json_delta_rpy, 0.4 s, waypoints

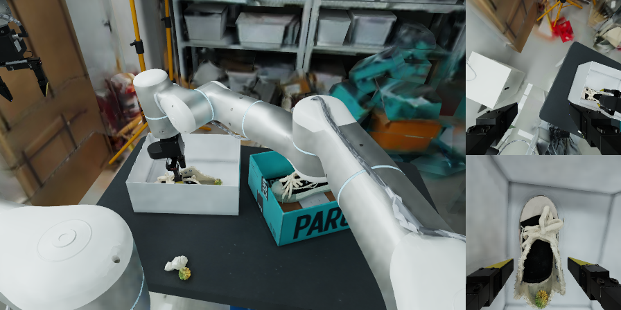R 817 333 97, 3 -13 -99, 97 23 0, 84. L 714 721 425, 1 -3 -100, 46 -89 3, 84. Camera 64 5 830, 77 15 -63, 19 -98 0

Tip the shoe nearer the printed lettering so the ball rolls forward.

{"right": {"position": {"x": 0.0, "y": 0.0, "z": -14.0}, "rotation": {"roll": 0.4, "pitch": -0.2, "yaw": 0.0}}, "left": {"position": {"x": 0.0, "y": 0.0, "z": -0.4}, "rotation": {"roll": 0.0, "pitch": -0.4, "yaw": 0.2}}}
